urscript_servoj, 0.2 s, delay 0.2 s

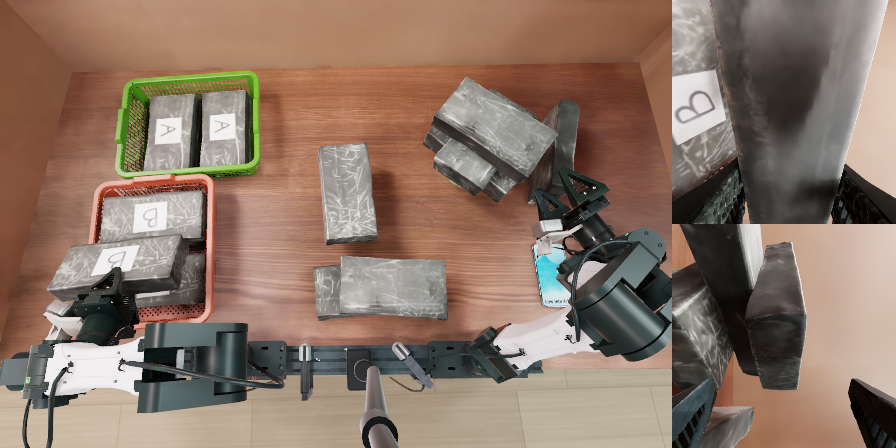R joints -50 104 30 79 -81 -85, 326 -384 190, 87 50 0, 0 -1 100, 88. L joints 91 68 44 -61 60 -4, 137 440 188, 86 7 -50, 49 5 87, 48. Camera 15 26 913, 31 2 -95, 0 -100 -2
servoj([-0.8699, 1.8225, 0.5254, 1.3760, -1.4060, -1.4821]) # right
rq_move(1) # right
servoj([1.5958, 1.1954, 0.7695, -1.0729, 1.0475, -0.0753]) # left
rq_move(116) # left

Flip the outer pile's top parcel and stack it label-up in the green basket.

servoj([-0.8002, 1.8287, 0.5387, 1.3455, -1.3361, -1.5072]) # right
rq_move(0) # right
servoj([1.6159, 1.2828, 0.7457, -1.1130, 1.0618, 0.0648]) # left
rq_move(245) # left
